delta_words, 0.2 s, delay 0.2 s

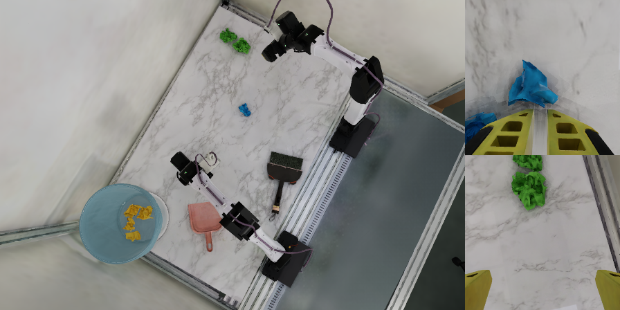R 162 1195 615, -36 87 34, 69 0 73, 88. L -124 1327 102, 12 99 9, 75 -3 -66, 7. Camera 1344, 0 99 14, 100 0 0

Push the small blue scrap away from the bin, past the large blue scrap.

R right 0 open 1 L right 39 up 1 away 51 tipaway 2 ccw 9 close 1
